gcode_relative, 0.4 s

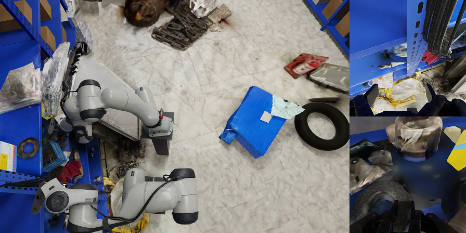R 669 -121 42, 64 4 -77, 7 -100 0, 26. L 345 299 380, 45 -1 -89, 0 -100 2, 87. Camera -212 270 1443, 3 -39 -92, -100 -8 0

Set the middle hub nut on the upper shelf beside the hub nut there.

T1 G91 G1 X0.2 Y0.5 Z-0.2 A0.0 B0.0 C0.0 S0.0
T2 G91 G1 X0.0 Y0.0 Z0.0 A0.0 B0.0 C0.0 S87.5
